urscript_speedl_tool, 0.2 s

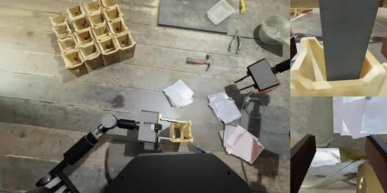R 544 821 320, -56 81 -16, 29 2 -96, 42. L 161 765 73, 99 3 -11, -11 0 -99, 73. Camera 945, 3 96 29, 100 -3 0

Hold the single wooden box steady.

speedl(in_tool([0.000, 0.000, 0.000, 0.00, 0.00, 0.00]), a=5) # right
rq_move(110) # right
speedl(in_tool([-0.007, 0.001, -0.008, 0.09, -0.27, -0.02]), a=5) # left
rq_move(0) # left
